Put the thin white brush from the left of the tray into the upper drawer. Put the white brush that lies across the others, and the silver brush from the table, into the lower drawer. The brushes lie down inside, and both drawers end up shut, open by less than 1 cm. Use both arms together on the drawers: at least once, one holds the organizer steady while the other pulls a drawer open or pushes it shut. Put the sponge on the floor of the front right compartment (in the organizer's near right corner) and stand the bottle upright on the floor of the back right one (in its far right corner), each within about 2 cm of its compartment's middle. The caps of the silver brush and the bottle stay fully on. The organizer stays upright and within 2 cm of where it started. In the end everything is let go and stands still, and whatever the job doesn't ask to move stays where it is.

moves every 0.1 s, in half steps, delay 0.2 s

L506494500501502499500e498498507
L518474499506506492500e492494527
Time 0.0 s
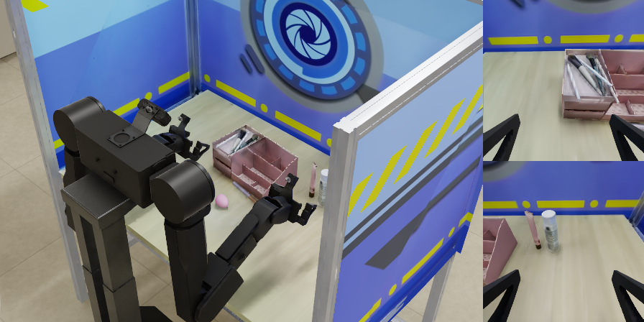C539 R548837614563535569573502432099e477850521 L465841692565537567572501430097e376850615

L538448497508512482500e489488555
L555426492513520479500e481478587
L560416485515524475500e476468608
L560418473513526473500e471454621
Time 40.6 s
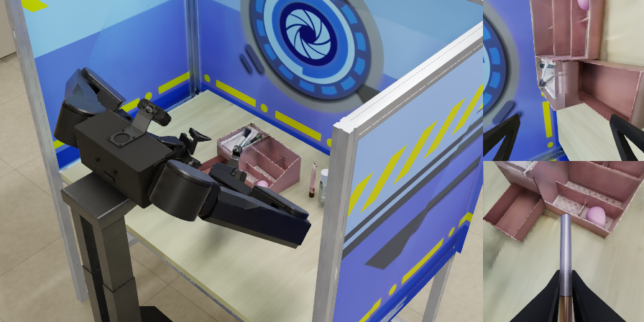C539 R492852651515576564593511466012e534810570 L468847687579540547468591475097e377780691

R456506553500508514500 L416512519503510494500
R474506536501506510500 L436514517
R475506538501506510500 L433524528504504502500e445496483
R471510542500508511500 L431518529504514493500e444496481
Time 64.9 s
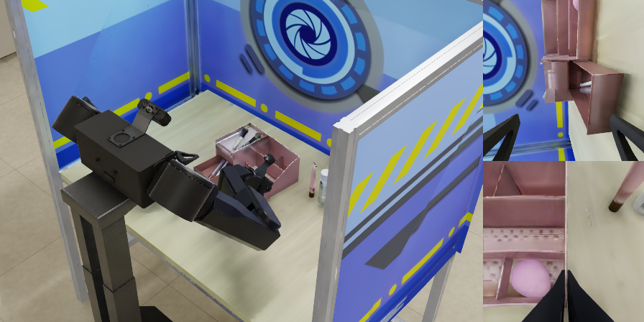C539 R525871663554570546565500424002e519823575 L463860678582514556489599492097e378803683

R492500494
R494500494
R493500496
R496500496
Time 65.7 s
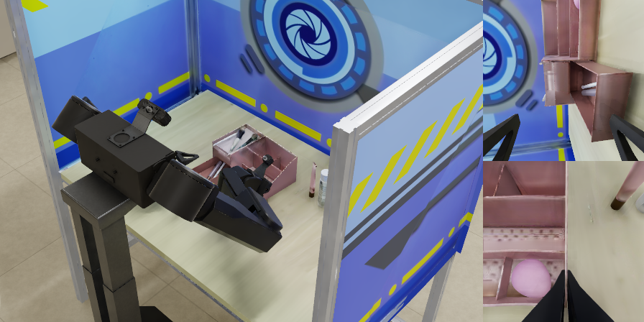C539 R524871662553570548567500426002e520823574 L463860678582514556489599492097e378803683

hold
L510498502501494499500
L523494503503490497500
L539494512502496496500
L542496529
L544498555504496499500
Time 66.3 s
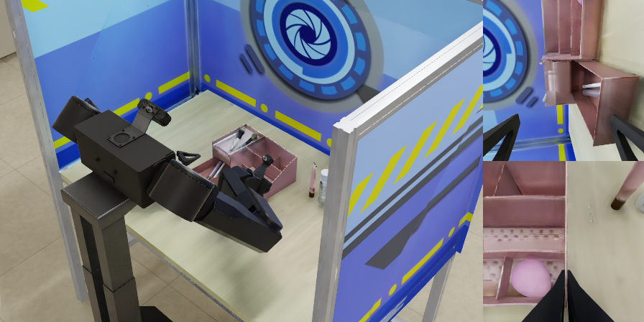C539 R524871662553570548567500426002e520823574 L467859678580513559491599492097e381804683

L551498559506496497500
L537500539
L534500539
L540504548
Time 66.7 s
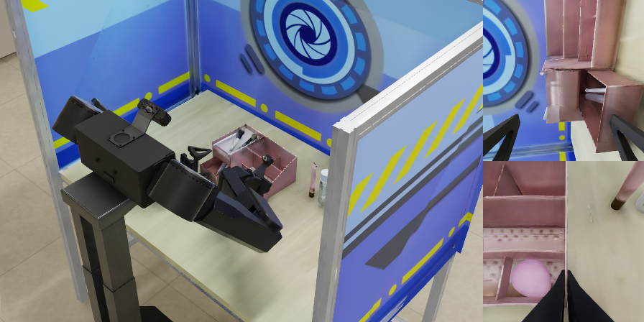C539 R524871662553570548567500426002e520823574 L476859686579510560492599493097e387804684

L543500548
L534496539506498497500
L518502527
L512506524504498499500
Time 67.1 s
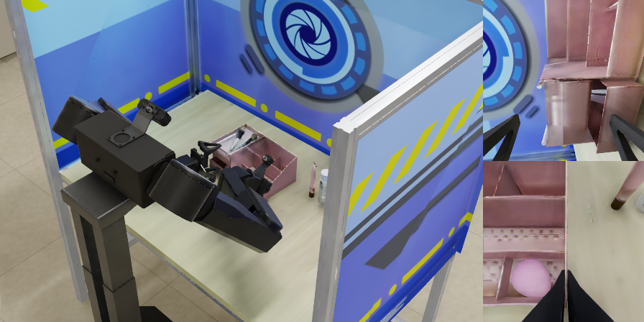C539 R524871662553570548567500426002e520823574 L483858693580510560493600494097e392804684

L508500517
L503500511
L500500506
L500500506
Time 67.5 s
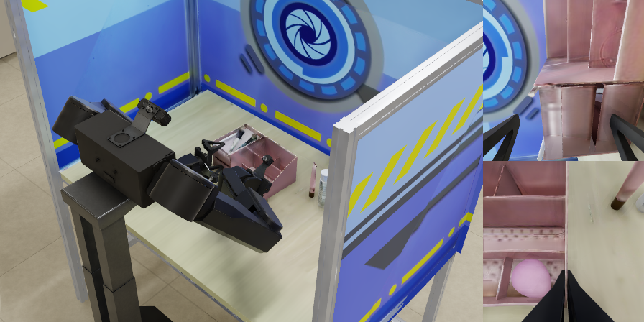C539 R524871662553570548567500426002e520823574 L485859695579509560493600495097e394805684

L486496494
L474492484504500496500
L465486475504500493500
L463490466503502494500
L464494476501502499500
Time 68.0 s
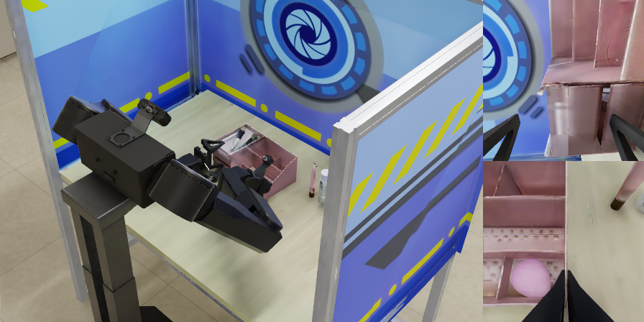C539 R524871662553570548567500426002e520823574 L484856694579503561497600499097e393805684

L472494485501500499500
L485494493
L493502498
L497506503
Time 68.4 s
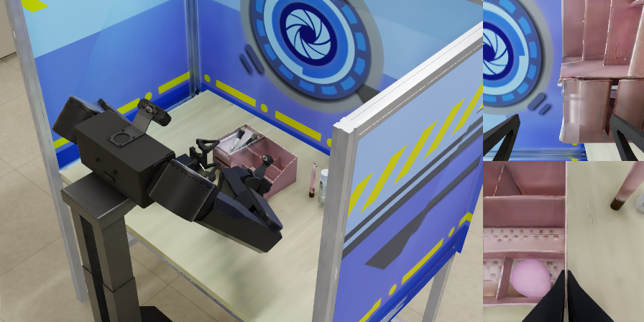C539 R524871662553570548567500426002e520823573 L482853691579499561500600502097e391805684

L500508506
L500510508
L498508513
L498506510
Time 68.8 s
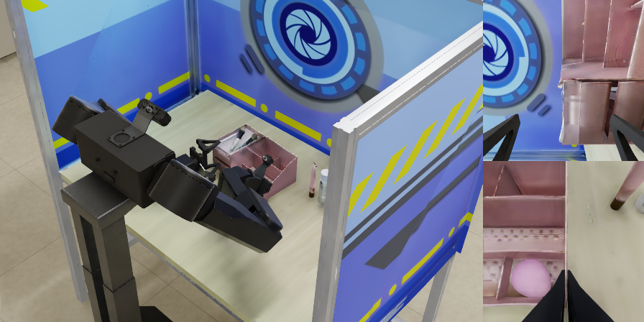C539 R524871662553570548567500426002e520823573 L482854691580500560499600501097e391805684

L498502504
hold
hold
L504502507
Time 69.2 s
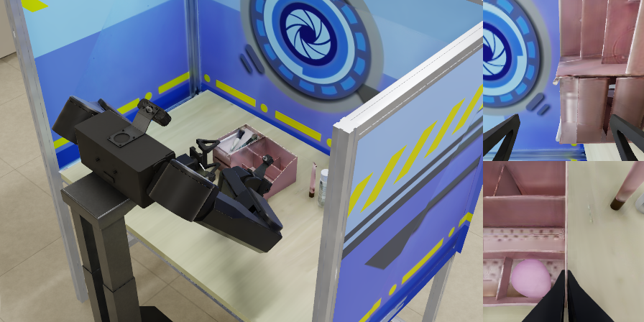C539 R524871662553570548567500426002e520823573 L482855693580501561498600501097e391805684

L510504510
L508502509
L508500509
L510502510
L511500514
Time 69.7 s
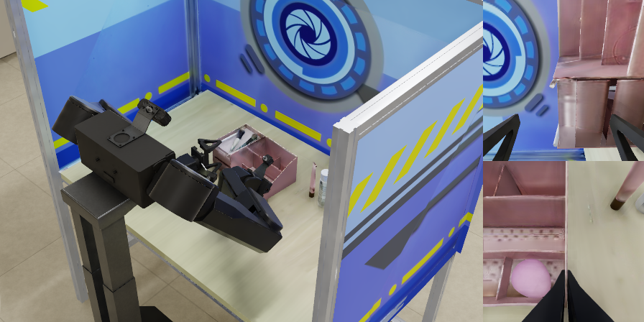C539 R524871662553570548567500426002e520823573 L483855694580501561498600501097e392805684

L511498512
L505498509
L501500504
hold
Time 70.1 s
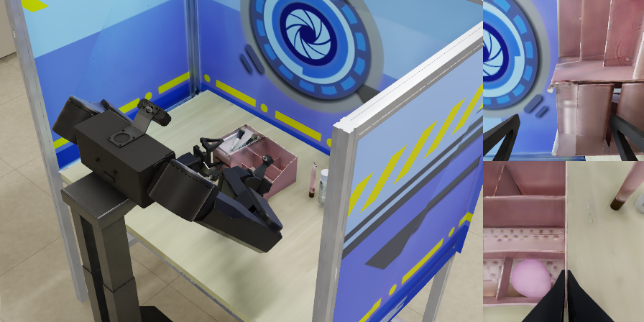C539 R524871662553570548567500426002e520823573 L485855695580501561498600501097e393805684

hold
L504498504
L507496507
L507492507
L504490504
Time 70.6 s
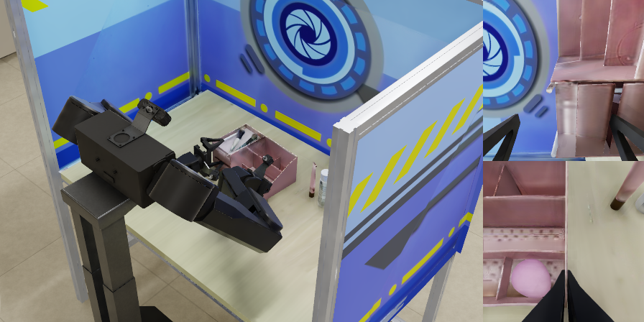C539 R524871662553570548567500426002e520823573 L485855696579501561498600501097e394805684

L501490501
L500484500
L500484500
L500486500
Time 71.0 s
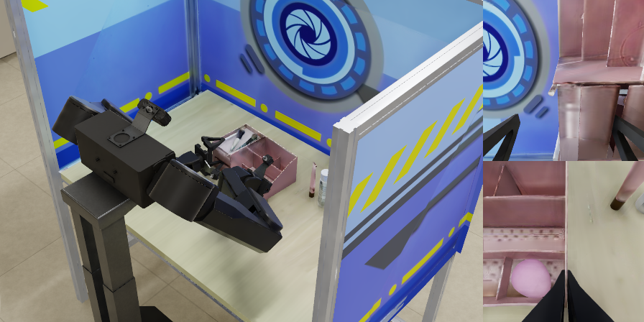C539 R524871662553570548567500426002e520823573 L486855697579501561498600501097e394805684

L493488490
L483488483
L477490472
L471492467
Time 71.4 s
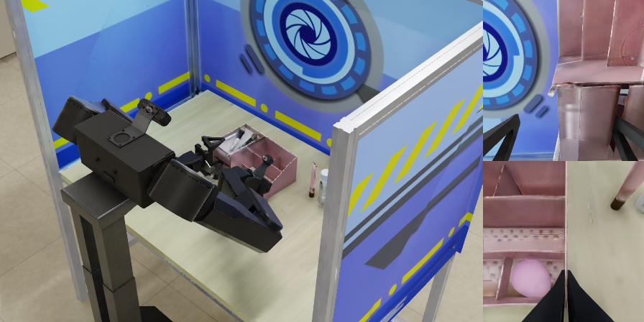C539 R524871662553570548567500426002e520823573 L486855697579501562498600501097e394804684

L461492459
L453492451
L446494446
L445494445
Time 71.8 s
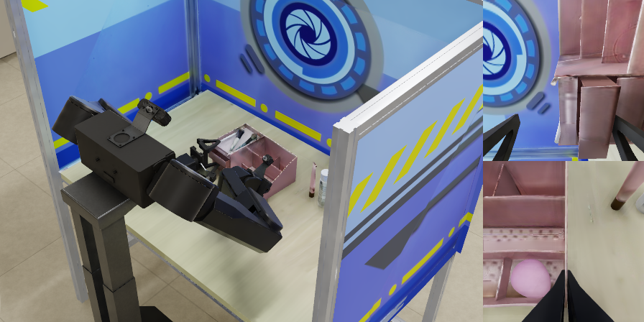C539 R524871662553570548567500426002e520823573 L480855691579501562497600502097e390805684

L445494445
L445494445
L450494451
L455494455
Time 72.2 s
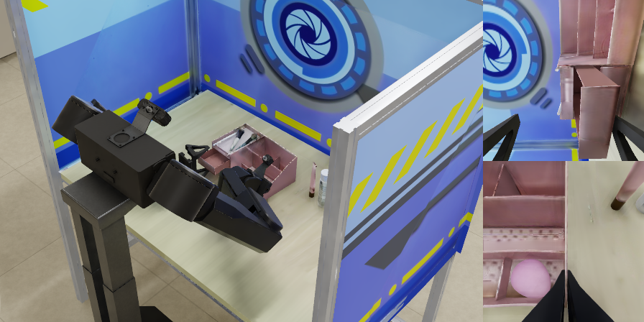C539 R524871662553570548567500426002e520823573 L471854683579500562498600502097e384805683

L468496467
L478498474
L482506478
L482512478
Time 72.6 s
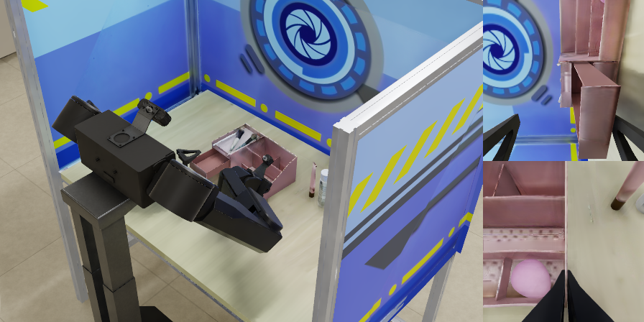C539 R524871662553570548567500426002e520823573 L466855678579500562498600502097e380806682

Re493508496 L477510475
Re493508496 L471508472
R500502497501502501521 L465504472494502500460
R500500500500502500521 L464498474492502500460
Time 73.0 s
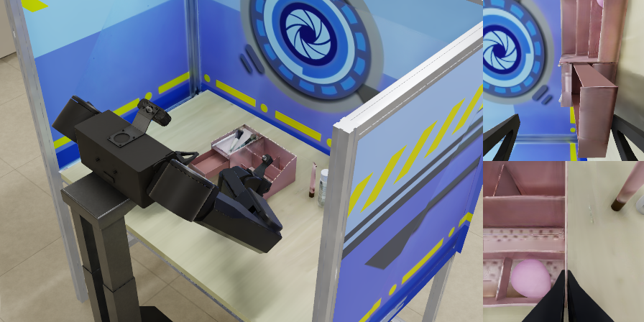C539 R524871662553570548568500427002e520824573 L464855676579499561500600502097e379807681

R492484491500502500516 L465490486483500502460
R481466485 L475480496474502502460
R476448481503496500500 L480468508466502502464
R478434480506490497500 L485460514465502500479
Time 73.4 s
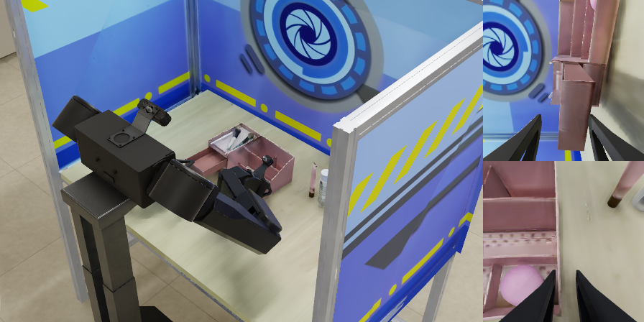C539 R523870660553571546566500424021e520824573 L460855674579504561499600494043e377806681

R505430470507486493534 L487454512463502499495
R515438464507480493534 L486458508460502502500
R525448451507478493521 L489460505467502501500
R530450444510476493500e553482408 L491462505472500499500e464458506
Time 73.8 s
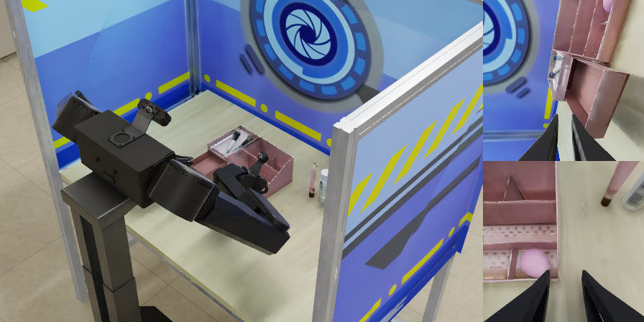C539 R520862654550571549570501428043e526820569 L459850678579522558498594467014e372797685

R527454453509478495500e542486416 L492476500475500499500e470472501
R525460448507480496500 L498472507479494495500
R527458447507478496500 L501482510476488498500
R534456446507482496500 L508476509482490495500
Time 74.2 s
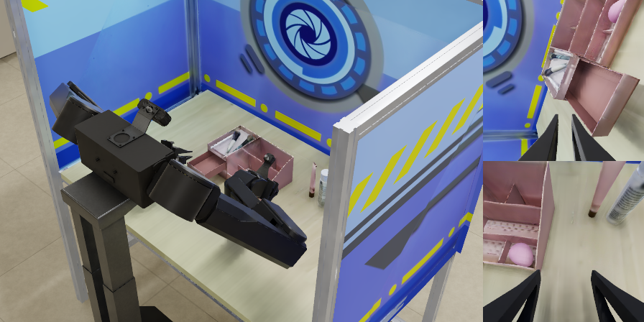C539 R525855644543567560581500442054e536815551 L458847681577535554499584446014e368790686

R545460449507482496500 L515476507479486492500
R544462456509476497500 L517484509473480492500
R541470461504486496500 L517482503485488493500
R556474472503490494500 L526480495483490491500
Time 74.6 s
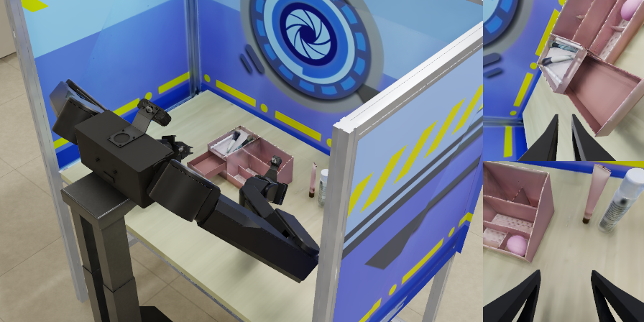C539 R531848635532563570590502457054e543809536 L459846686570542558509575434014e368789687

R555474489507480496500 L521488502475482494500
R560478487504492496500 L521484499483490494500
R592486490500502492500 L523480498486492491500
R580488512503492494500 L518488502479484492500
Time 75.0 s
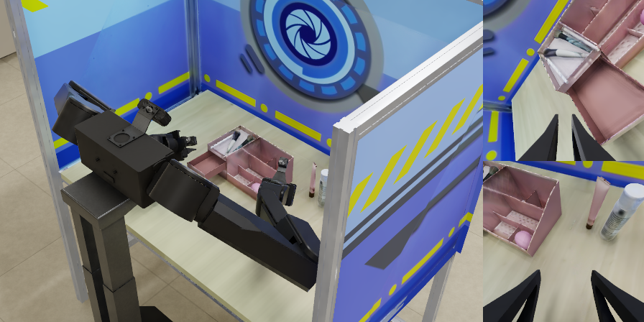C539 R536845632524561576595503468054e546803525 L462845688565547559518567428014e370790687

R579488511503496494500 L518488499482488492500
R597492507499500493500 L523486498483490494500
R594496512500496494500 L515490505479484495500
R596494517502498493500 L521484505483486491500
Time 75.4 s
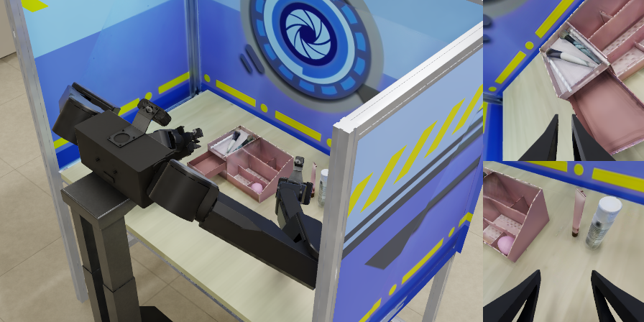C539 R547845633518560578597503475054e548797523 L464844690560554560529555422014e373791688

R590496514500500494500 L524486508480484491500
R580498515500498497500 L522490512475478494500
R566502520 L529486516475476494500
R550508530500502497500 L529486522473476492500
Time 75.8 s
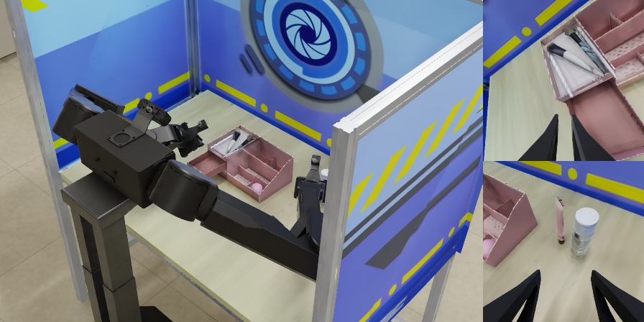C539 R561845636515559580598501481054e550794525 L468843691554561558542540419014e376792688

R522514537 L523488525475476491500
R516514537 L522490526476474492500
R512508522 L525492523473474495500
R510502510 L528492523475476494500
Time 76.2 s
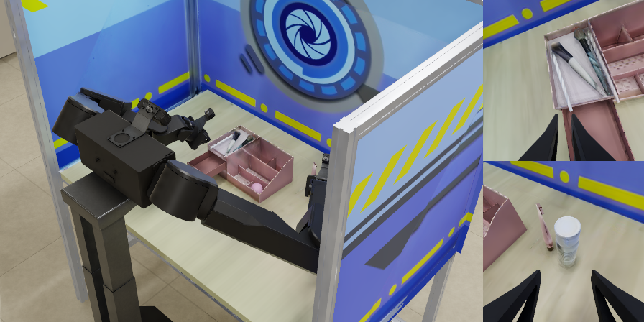C539 R567847641515558580598502480054e550794529 L473841695547570554558521422014e381795688

R506498506 L526486528476476492500
R506496506 L520492527476476495500
R506496506 L521500525485482495500
R503496506 L516508520492490497500
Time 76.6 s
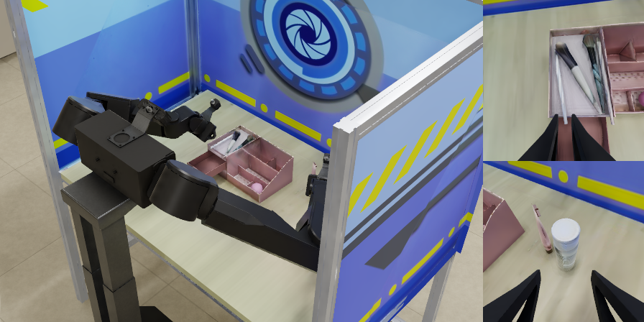C539 R568848642516558580598502479054e550795531 L477840699541578547571504430014e386797687

R501498504 L508518514494494500500
L503518511
L503520506
L503522503
